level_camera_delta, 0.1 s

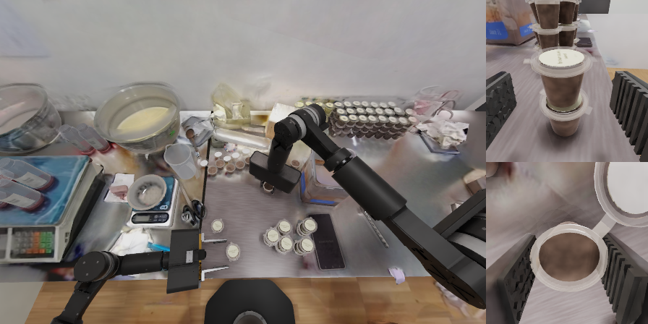R 92 577 252, 0 100 0, 86 0 -51, 37. L -51 571 45, 98 17 11, 12 0 -99, 60. Camera 631, 1 85 52, 100 -1 0

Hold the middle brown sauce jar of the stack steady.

R500495500500500500489 L505501501500500500498
